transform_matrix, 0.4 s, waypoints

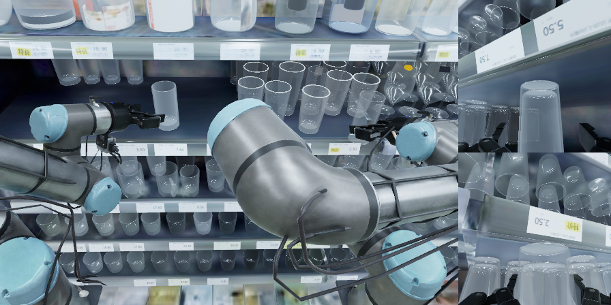R 405 -405 56, 82 37 -43, -41 91 0, 63. L 450 193 74, 76 -53 -37, 57 82 0, 87. Camera -339 7 557, 78 -4 -62, -3 -100 2
right matrix: -0.394 -0.412 0.822 0.405 -0.180 0.911 0.371 -0.405 -0.902 -0.001 -0.433 0.056; gripper: 0.063
left matrix: -0.305 0.574 0.760 0.450 0.215 0.819 -0.532 0.193 -0.928 0.001 -0.373 0.074; gripper: 0.087

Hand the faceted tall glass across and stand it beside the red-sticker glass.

right matrix: -0.266 -0.777 0.570 0.346 -0.327 0.629 0.705 -0.339 -0.907 0.001 -0.422 0.058; gripper: 0.023
left matrix: -0.282 0.654 0.702 0.432 0.244 0.757 -0.607 0.181 -0.928 0.001 -0.373 0.082; gripper: 0.088
